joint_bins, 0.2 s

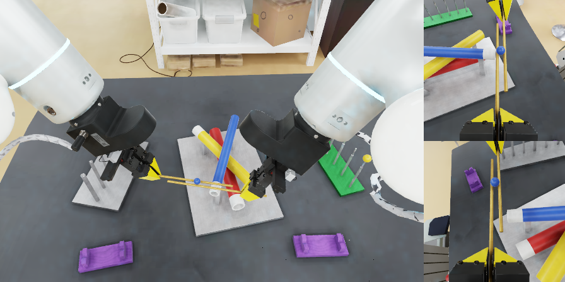R joints 35 -33 -5 124 -6 52 -34, 457 -44 136, -15 52 -84, 94 -20 -29, 3. L joints 14 -28 -15 111 32 37 76, 503 132 136, -9 -48 -87, -98 19 -1, 4. Camera 183 23 592, 66 -1 -75, -2 -100 -1

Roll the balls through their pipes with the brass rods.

126 130 127 133 127 131 126 0 128 125 129 130 130 132 125 0
